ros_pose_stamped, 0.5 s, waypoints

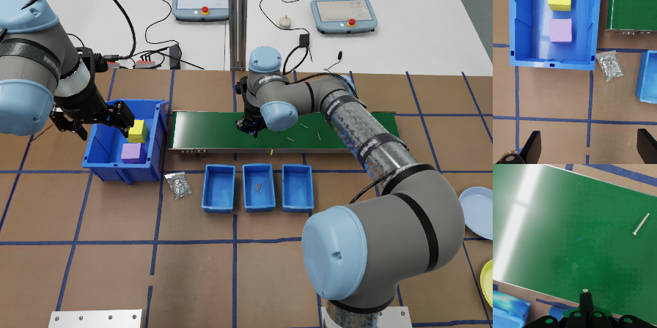R 631 -72 52, 0 0 -100, 28 -96 0, 1. L 461 277 306, 1 -1 -100, 6 -100 1, 88. Camera 77 -17 915, 46 -3 -89, -1 -100 2
right_pose: {position: {x: 0.6313, y: -0.0716, z: 0.0517}, orientation: {x: 0.990, y: 0.143, z: -0.001, w: 0.000}}
right_gripper: {position: 0.0014}
left_pose: {position: {x: 0.4612, y: 0.2768, z: 0.3059}, orientation: {x: 0.999, y: 0.031, z: 0.006, w: 0.006}}
left_gripper: {position: 0.0876}

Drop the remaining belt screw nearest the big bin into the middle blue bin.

right_pose: {position: {x: 0.4934, y: -0.0823, z: 0.0015}, orientation: {x: 1.000, y: 0.007, z: -0.002, w: 0.000}}
right_gripper: {position: 0.0001}
